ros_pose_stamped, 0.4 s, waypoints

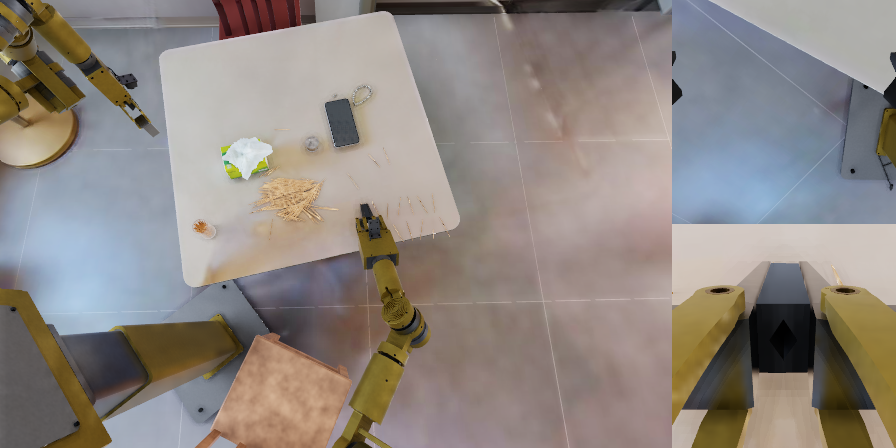R 682 -52 18, 40 65 -64, 85 -53 -1, 0. L 353 480 134, 1 -2 -100, 2 -100 2, 90. Camera 431 -220 952, 17 19 -97, 78 -63 1
right_pose: {position: {x: 0.6817, y: -0.0523, z: 0.0181}, orientation: {x: -0.792, y: -0.440, z: -0.368, w: 0.208}}
right_gripper: {position: 0.0000}
left_pose: {position: {x: 0.3530, y: 0.4798, z: 0.1339}, orientation: {x: 1.000, y: 0.011, z: 0.005, w: 0.009}}
left_gripper: {position: 0.0904}

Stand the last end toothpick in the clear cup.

right_pose: {position: {x: 0.6577, y: -0.0939, z: 0.0146}, orientation: {x: -0.807, y: -0.410, z: -0.378, w: 0.196}}
left_pose: {position: {x: 0.3540, y: 0.4819, z: 0.1349}, orientation: {x: 1.000, y: 0.011, z: 0.006, w: 0.009}}
